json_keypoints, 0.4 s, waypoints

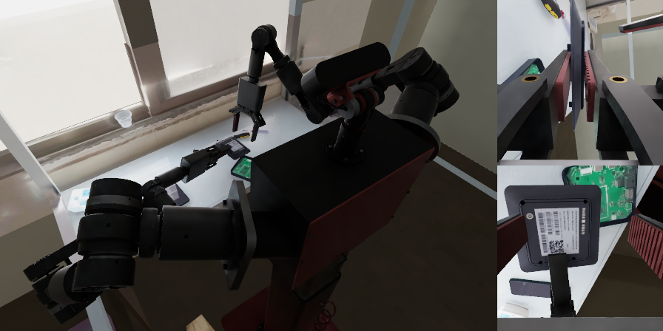R 436 -92 148, -9 24 -97, -95 -30 1, 83. L 440 -14 113, 31 -91 -27, -10 -32 94, 11. Camera -310 370 912, 57 -37 -73, -55 -84 0
{"right": {"points": [446.1, -121.6, 263.8, 484.7, -76.8, 147.5, 386.8, -108.0, 148.4]}, "left": {"points": [402.1, 94.8, 145.3, 438.2, -19.3, 127.1, 441.1, -9.5, 98.0]}}

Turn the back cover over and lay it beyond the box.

{"right": {"points": [445.7, -191.4, 287.5, 486.1, -145.9, 171.3, 385.4, -177.8, 171.9]}, "left": {"points": [452.4, 119.3, 169.1, 483.1, 6.2, 139.8, 504.1, 18.2, 127.9]}}
